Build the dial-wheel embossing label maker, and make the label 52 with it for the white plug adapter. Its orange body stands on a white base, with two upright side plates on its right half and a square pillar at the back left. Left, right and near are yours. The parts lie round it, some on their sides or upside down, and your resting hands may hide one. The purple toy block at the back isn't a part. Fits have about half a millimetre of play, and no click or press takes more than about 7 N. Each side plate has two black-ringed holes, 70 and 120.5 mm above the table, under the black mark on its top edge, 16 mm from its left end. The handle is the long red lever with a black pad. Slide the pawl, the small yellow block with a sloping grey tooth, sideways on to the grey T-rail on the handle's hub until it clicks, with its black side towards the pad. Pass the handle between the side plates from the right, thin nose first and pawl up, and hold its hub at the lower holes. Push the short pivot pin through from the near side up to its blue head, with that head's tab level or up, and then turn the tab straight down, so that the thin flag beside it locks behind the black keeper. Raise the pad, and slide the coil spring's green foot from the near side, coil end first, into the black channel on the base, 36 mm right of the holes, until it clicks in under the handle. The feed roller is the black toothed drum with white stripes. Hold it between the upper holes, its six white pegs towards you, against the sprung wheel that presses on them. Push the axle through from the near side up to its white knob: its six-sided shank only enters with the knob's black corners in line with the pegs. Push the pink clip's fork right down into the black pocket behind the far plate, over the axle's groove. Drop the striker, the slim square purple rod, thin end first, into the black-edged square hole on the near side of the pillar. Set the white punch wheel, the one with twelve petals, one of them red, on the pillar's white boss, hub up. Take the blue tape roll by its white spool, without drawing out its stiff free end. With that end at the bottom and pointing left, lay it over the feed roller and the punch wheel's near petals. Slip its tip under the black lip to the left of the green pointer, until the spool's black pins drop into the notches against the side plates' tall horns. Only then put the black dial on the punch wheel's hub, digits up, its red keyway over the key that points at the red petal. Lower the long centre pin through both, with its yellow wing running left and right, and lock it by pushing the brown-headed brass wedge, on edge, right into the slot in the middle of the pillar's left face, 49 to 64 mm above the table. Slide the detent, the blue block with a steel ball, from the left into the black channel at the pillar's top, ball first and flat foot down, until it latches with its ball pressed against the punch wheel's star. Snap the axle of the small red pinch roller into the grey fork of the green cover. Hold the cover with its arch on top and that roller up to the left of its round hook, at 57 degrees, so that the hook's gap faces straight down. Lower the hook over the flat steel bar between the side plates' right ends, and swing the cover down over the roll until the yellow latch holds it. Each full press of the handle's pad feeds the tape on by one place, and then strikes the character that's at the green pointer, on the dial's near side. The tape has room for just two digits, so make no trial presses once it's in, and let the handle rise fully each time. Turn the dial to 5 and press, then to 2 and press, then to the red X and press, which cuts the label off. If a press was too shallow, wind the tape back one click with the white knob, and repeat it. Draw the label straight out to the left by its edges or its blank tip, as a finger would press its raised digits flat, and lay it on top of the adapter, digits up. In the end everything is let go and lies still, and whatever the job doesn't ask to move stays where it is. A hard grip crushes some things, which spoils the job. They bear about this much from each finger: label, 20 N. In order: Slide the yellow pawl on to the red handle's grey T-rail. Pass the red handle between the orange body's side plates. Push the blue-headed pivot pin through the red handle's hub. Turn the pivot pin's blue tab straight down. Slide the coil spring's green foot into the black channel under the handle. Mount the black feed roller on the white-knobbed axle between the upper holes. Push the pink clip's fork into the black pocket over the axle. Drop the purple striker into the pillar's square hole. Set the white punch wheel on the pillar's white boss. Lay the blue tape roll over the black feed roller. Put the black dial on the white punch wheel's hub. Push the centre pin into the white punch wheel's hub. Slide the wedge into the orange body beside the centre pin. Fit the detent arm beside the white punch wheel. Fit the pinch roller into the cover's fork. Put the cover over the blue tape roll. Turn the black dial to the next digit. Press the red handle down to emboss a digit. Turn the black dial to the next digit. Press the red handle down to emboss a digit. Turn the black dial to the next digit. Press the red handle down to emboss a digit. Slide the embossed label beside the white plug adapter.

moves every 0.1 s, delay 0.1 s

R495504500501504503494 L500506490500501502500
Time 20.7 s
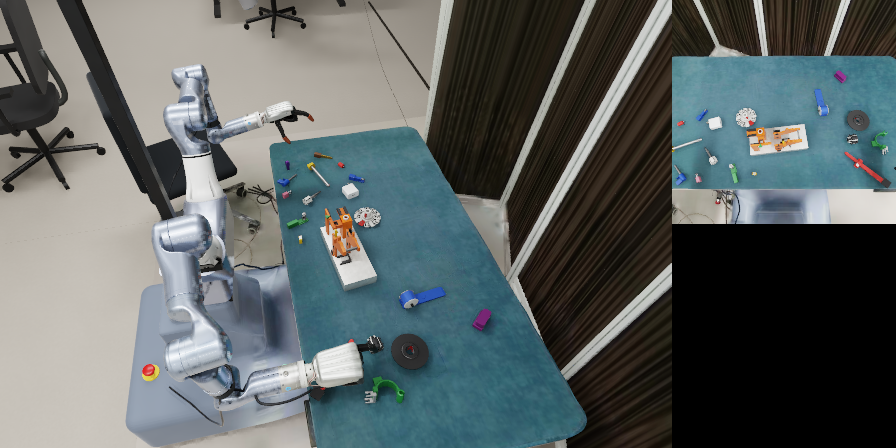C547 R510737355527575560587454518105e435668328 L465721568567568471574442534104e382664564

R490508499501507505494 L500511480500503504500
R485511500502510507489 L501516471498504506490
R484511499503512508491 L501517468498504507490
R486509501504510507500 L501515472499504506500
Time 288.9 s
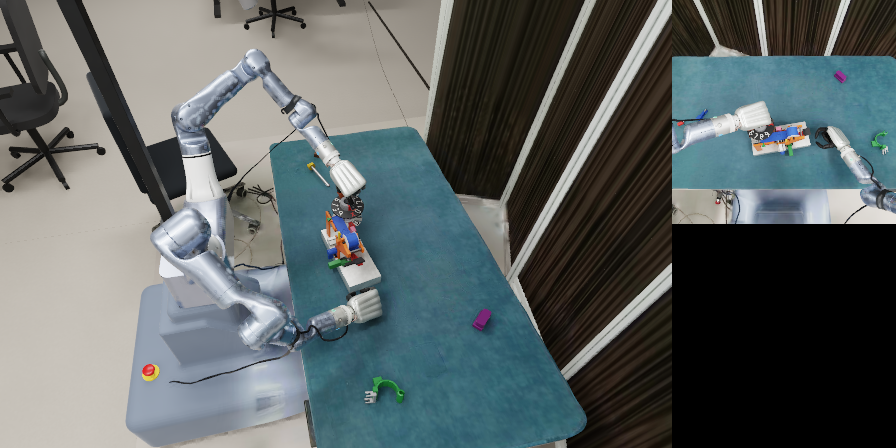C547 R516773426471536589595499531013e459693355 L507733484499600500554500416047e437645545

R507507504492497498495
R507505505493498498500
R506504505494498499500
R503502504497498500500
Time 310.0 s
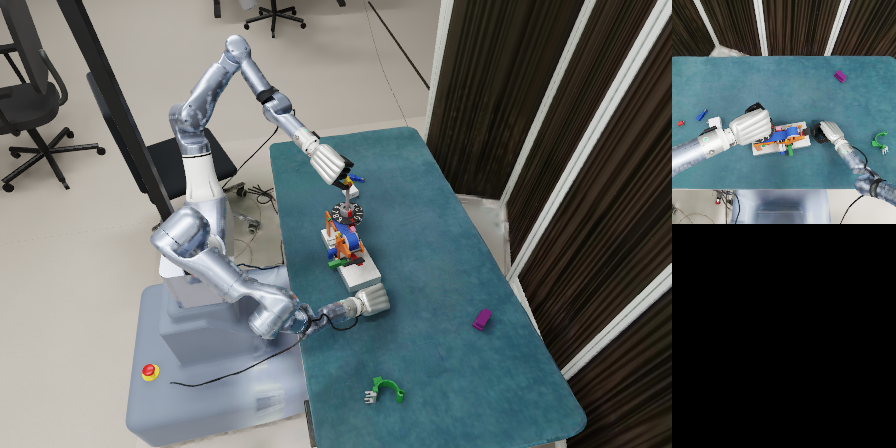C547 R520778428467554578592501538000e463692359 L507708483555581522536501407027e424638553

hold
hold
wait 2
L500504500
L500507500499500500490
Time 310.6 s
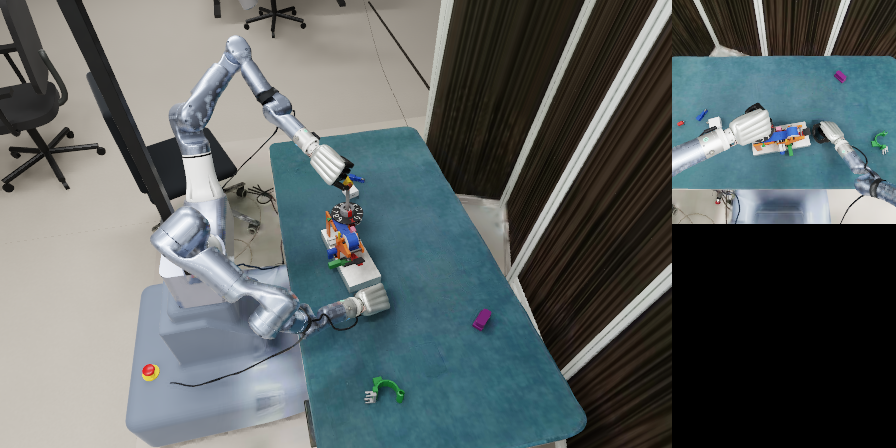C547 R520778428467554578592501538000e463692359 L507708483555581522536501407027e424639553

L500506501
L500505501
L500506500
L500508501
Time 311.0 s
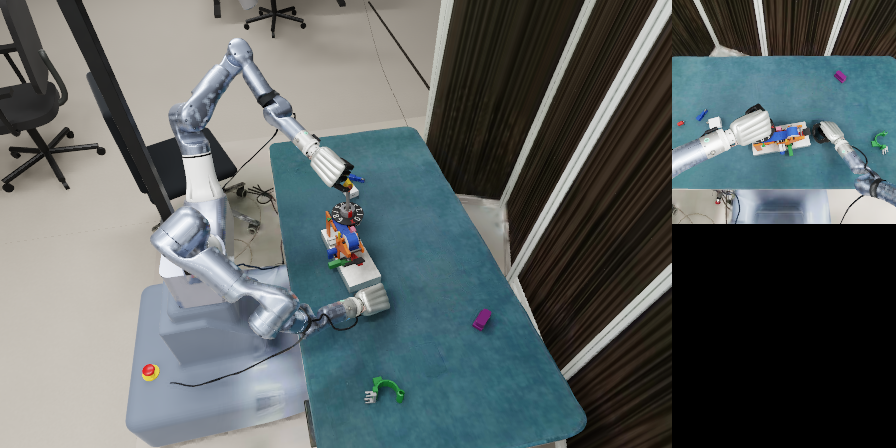C547 R520778428467554578592501538000e463692359 L507711483555581521536500407027e425641553

L500508501
L500505501
L500505501
L500507501
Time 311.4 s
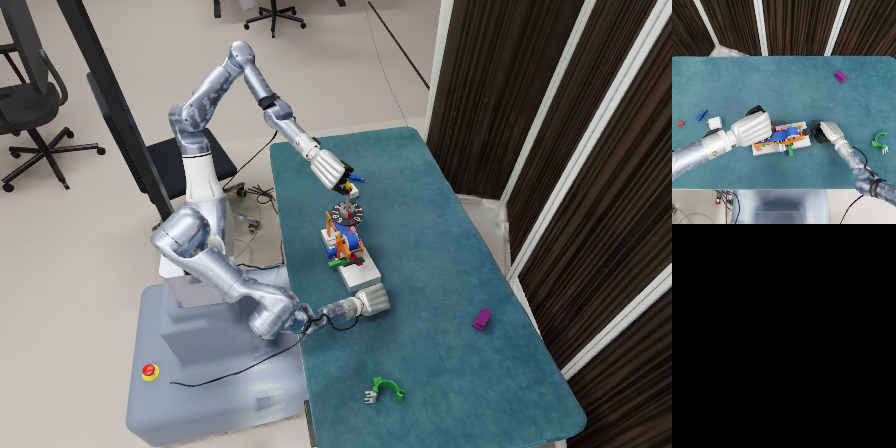C547 R520778428467554578592501538000e463692359 L507713483555581521536500407027e426643553

L500505501
L500505501
L500506501
L500508501
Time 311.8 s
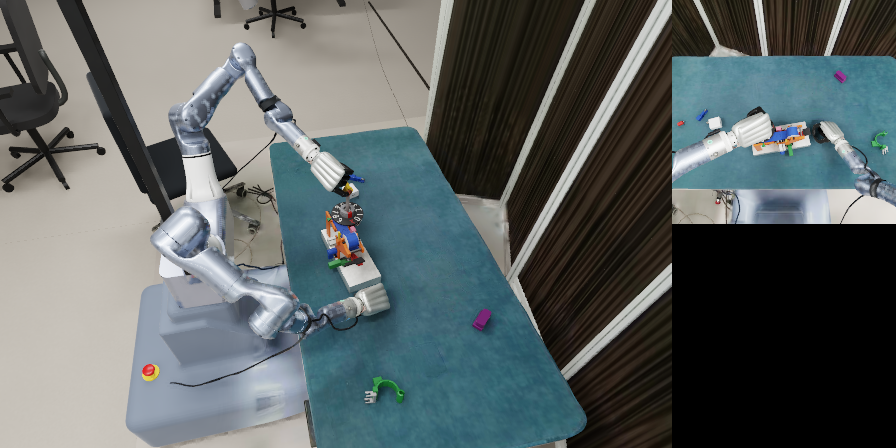C547 R520778428467554578592501538000e463692359 L507715483555581521536500407027e426645554

L500508501
L500505501
L500505501
L500507501
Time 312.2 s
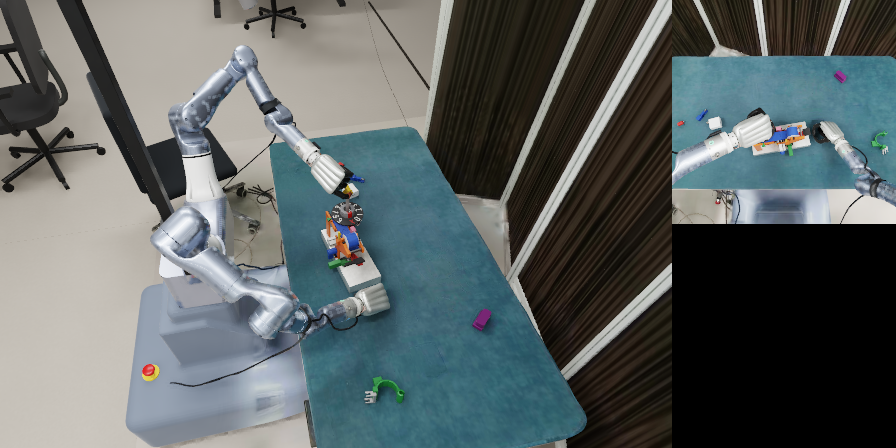C547 R520778428467554578592501538000e463692359 L507718483555581521536500407027e427647554

L500505501
L500505501
L500507501
L500508501
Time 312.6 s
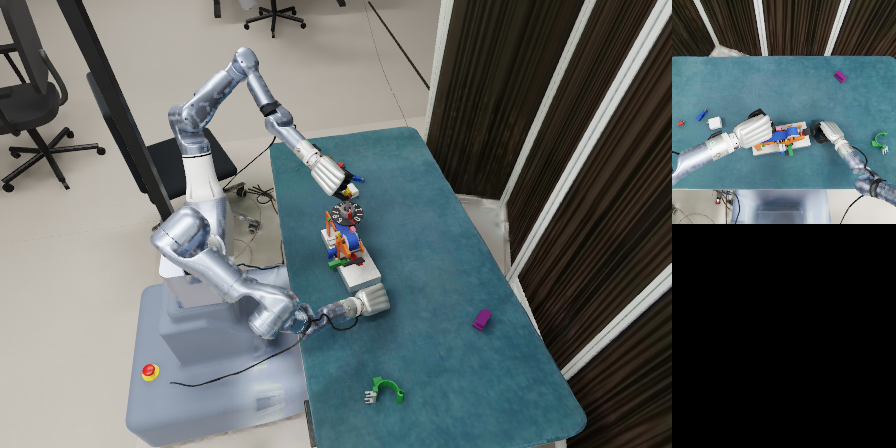C547 R520778428467554578592501538000e463692359 L507719483555581521536500407027e428648554

L500508501
L500505501
L500505501
L500507501
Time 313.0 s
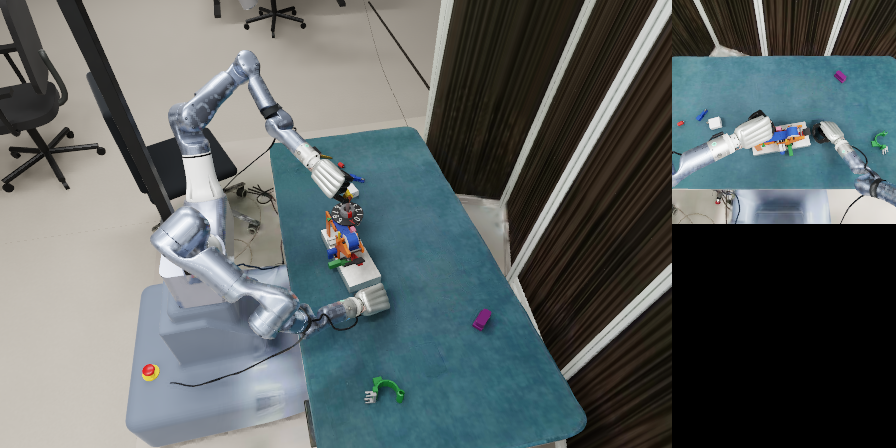C547 R520778428467554578592501538000e463692359 L507722483555581521536500407027e428650554

L500505501
L500505501
L500507501
L500508501
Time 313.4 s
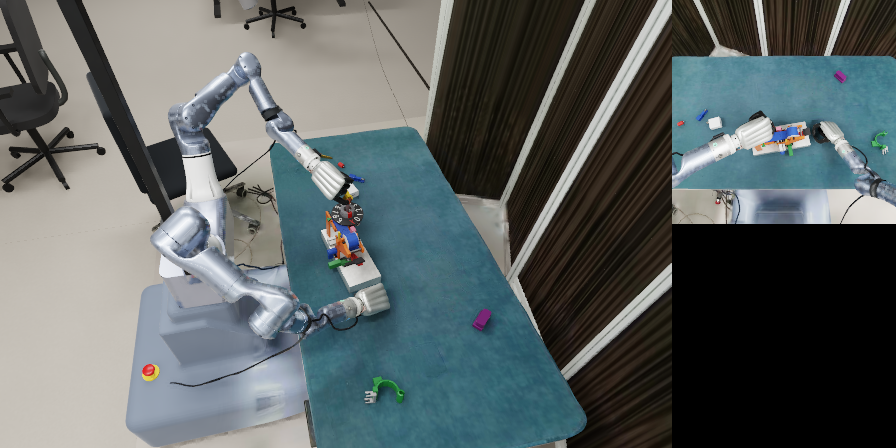C547 R520778428467554578592501538000e463692359 L507724483555581521536500407027e429652554

L500508500
L500505500
L500500500
L500500500
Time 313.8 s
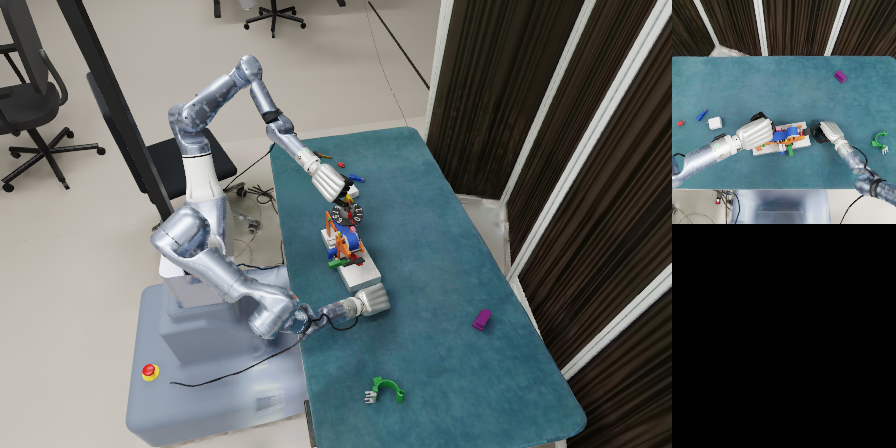C547 R520778428467554578592501538000e463692359 L507726483555581521537500407027e429654554

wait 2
L500499500
L499498500
L500501500
L500505500
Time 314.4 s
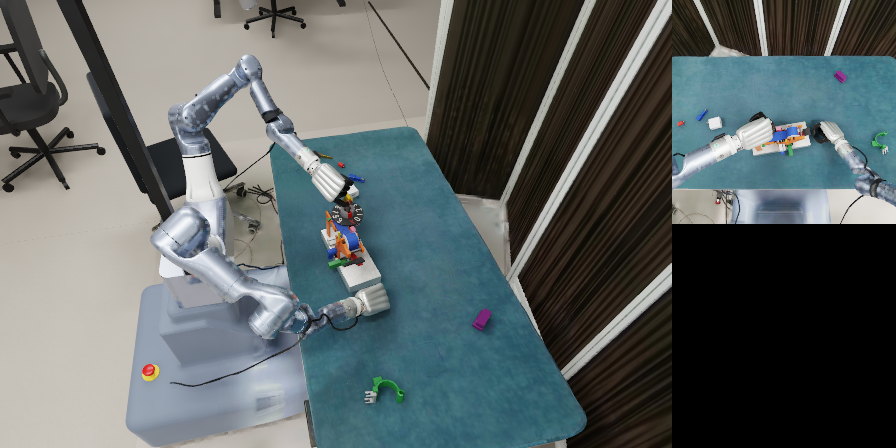C547 R520778428467554578592501538000e463692359 L507726483555581522537500407027e429654554

L500508500
L500500500
L500500500500500500490
hold
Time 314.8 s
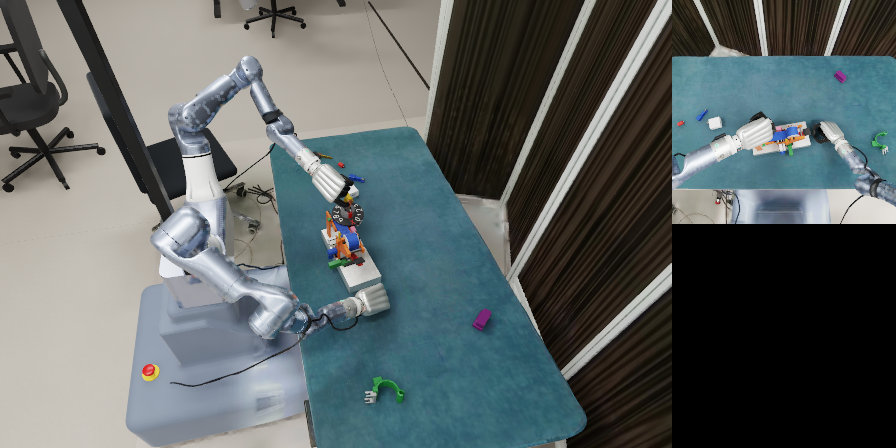C547 R520778428467554578592501538000e463692359 L508726483555580521536500407027e429654554

hold
hold
hold
L500499499501500501490
L499498498503500501490
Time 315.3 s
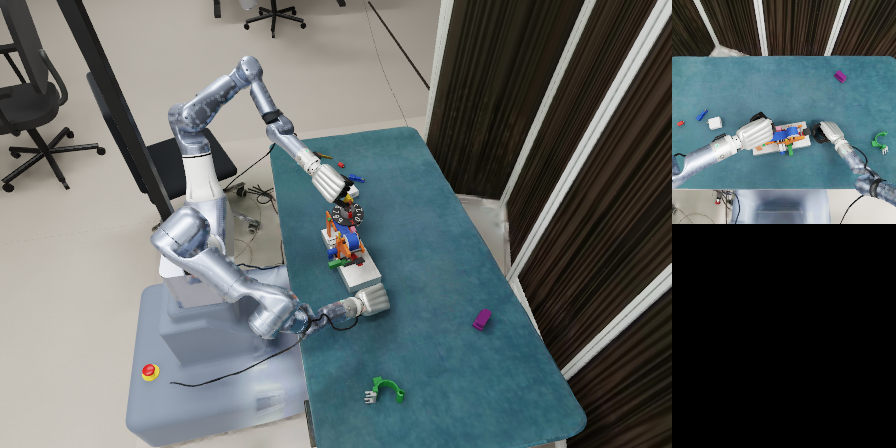C547 R520778428467554578592501538000e463692359 L508726483555580522536500407027e429654554

L499501499
L499504499
L500504499
L500500500
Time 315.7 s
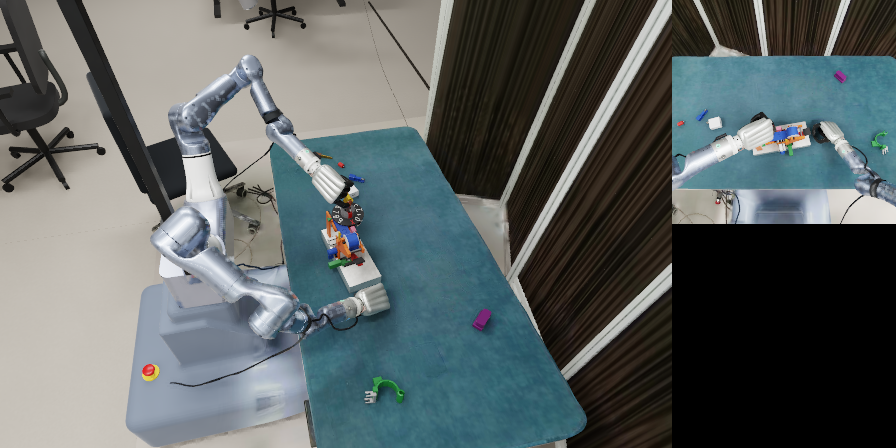C547 R520778428467554578592501538000e463692359 L508726483555580524537502407027e430653553

L500500500500500500490
hold
hold
hold
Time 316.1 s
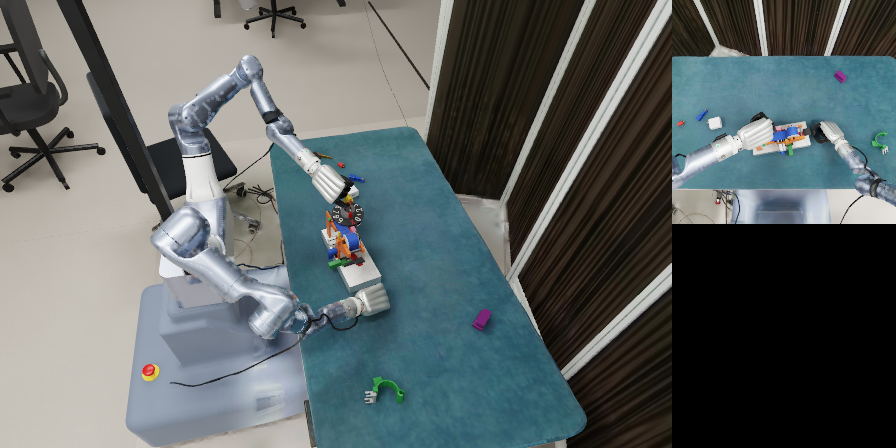C547 R520778428467554578592501538000e463692359 L508726483556580524537502407027e430654554

hold
L499499501497500501490
L498498502494500501490
L498501501496501500490
L500504499
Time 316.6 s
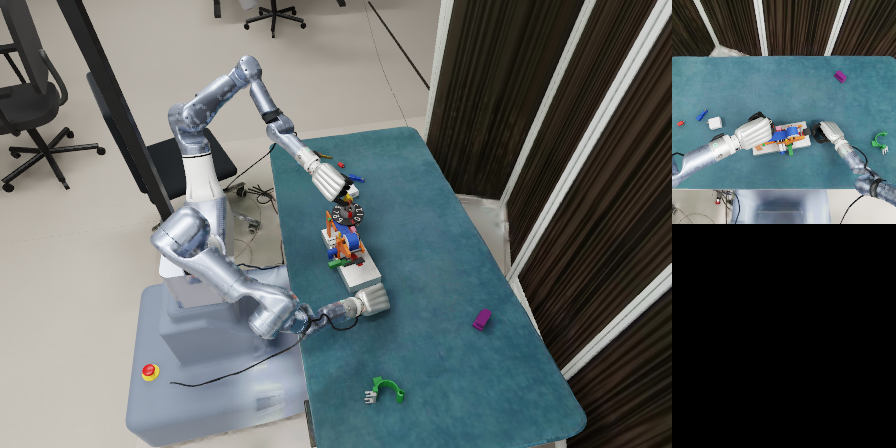C547 R520778428467554578592501538000e463692359 L507726484555581519536498407027e429655555

L500507498
L499507499
L500503499
L500504499
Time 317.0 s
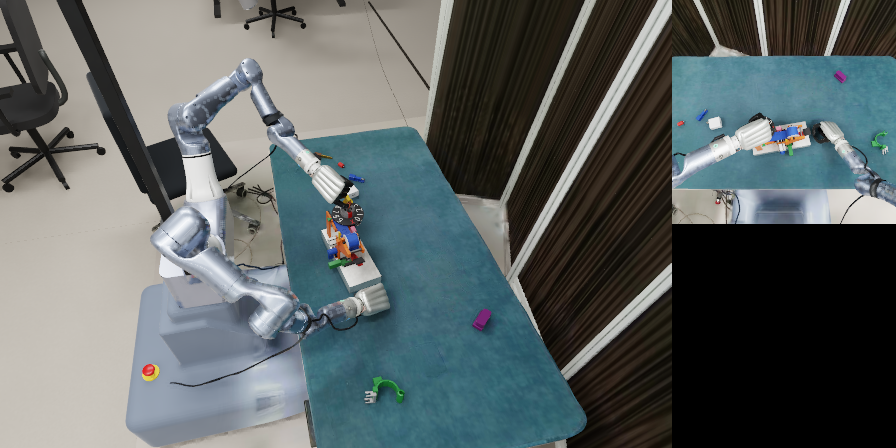C547 R520778428467554578592501538000e463692359 L507729484555581519536497407027e429657555

L500506499
L500507499
L500507499
L500504499
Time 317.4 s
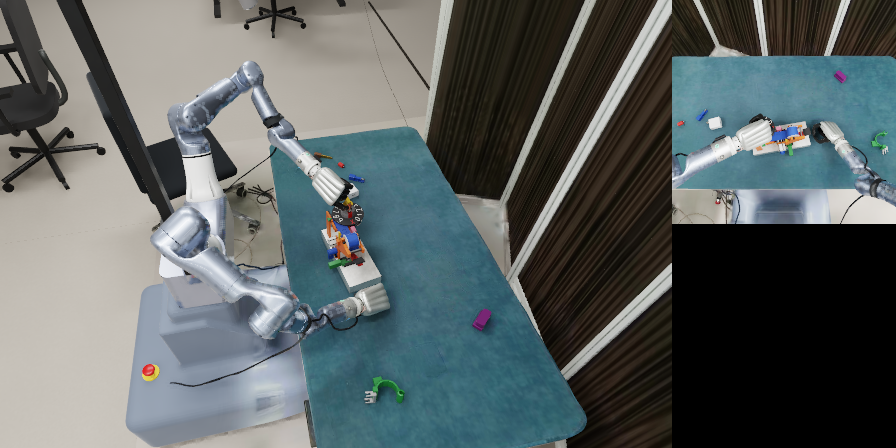C547 R520778428467554578592501538000e463692359 L507731484555581519536498407027e429659555

L500504499
L500505499
L500506499
L500507499
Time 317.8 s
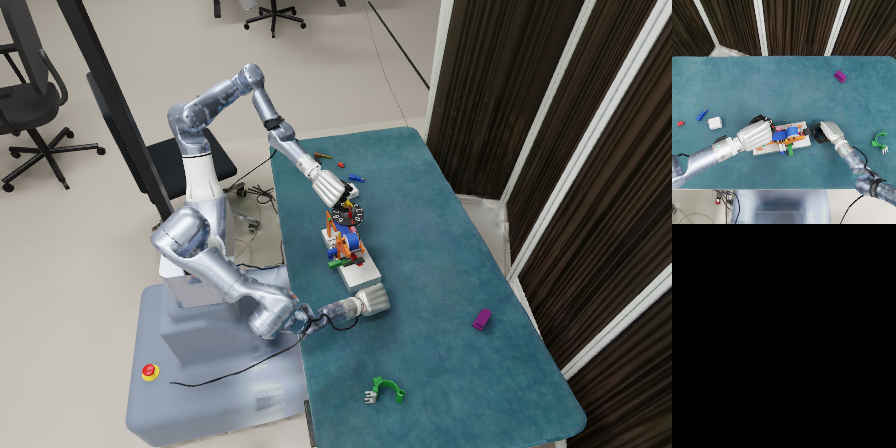C547 R520778428467554578592501538000e463692359 L507733483555581519536498407027e430661554

L500505499
L500503499
L500502499
L500503499
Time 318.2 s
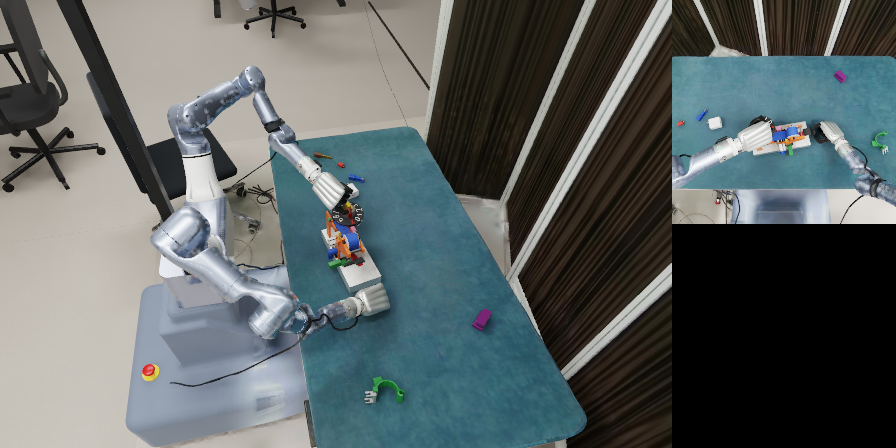C547 R520778428467554578592501538000e463692359 L507736483555581519536498407027e430663554

L500502499
L500503499
L500500500
hold
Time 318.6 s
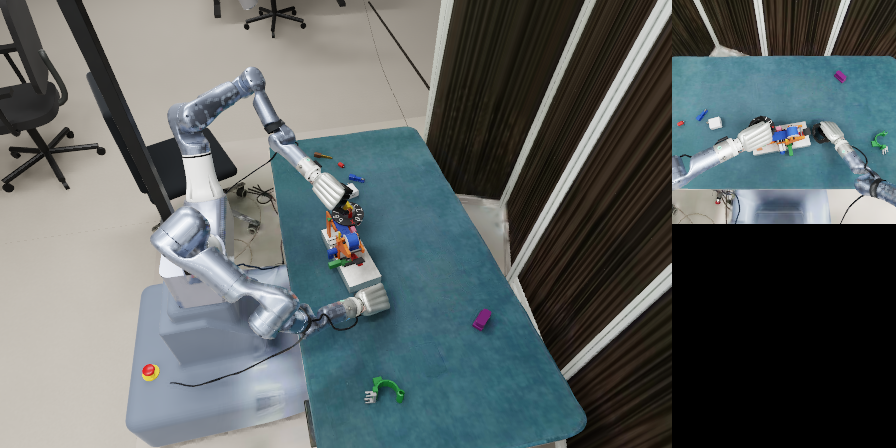C547 R520778428467554578592501538000e463692359 L507736483555581519536497407027e430663554

hold
hold
hold
L500501500500500500520
L500501500500500500520
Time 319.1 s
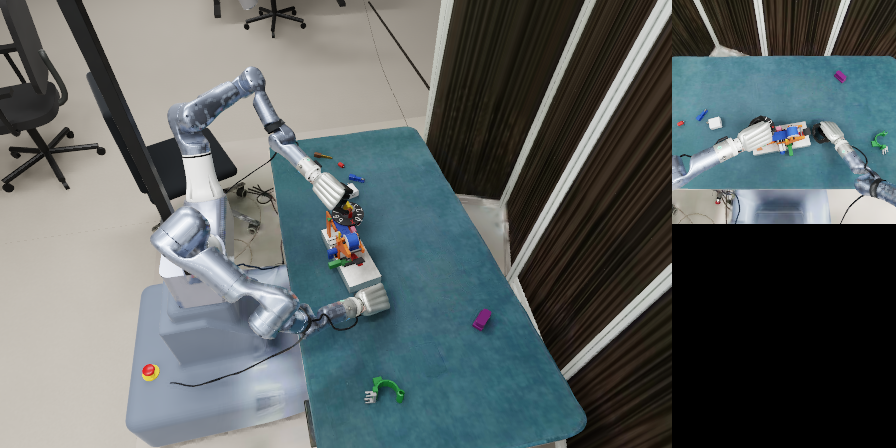C547 R520778428467554578592501538000e463692359 L507736483555581519536497407027e430663554

L500500500500500500516
L501499499500500499505
hold
hold
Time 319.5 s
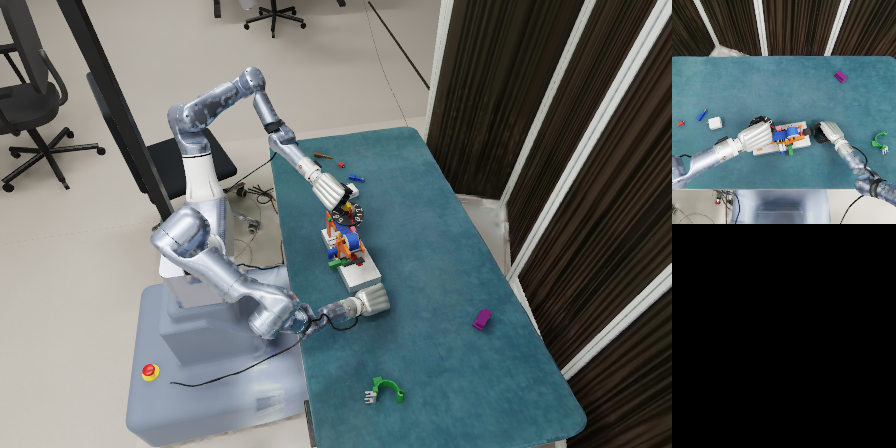C547 R520778428467554578592501538000e463692359 L507736483555581519536497407036e430662554

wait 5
R498500504 L499485501
R497500508 L499471502499499500500
R496499510 L498479516495493500500
R496499510 L494495529490488502500
